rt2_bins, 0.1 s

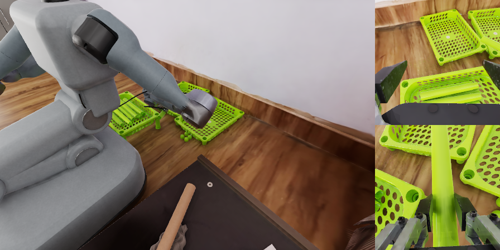R 371 -9 171, 48 32 -82, 39 -91 -13, 29. L 304 325 381, 79 -23 -57, -28 -96 -1, 101. Camera -249 -723 866, 58 49 -66, 64 -77 0

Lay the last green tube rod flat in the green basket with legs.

0 123 138 127 127 127 136 255 128 128 128 128 128 128 0
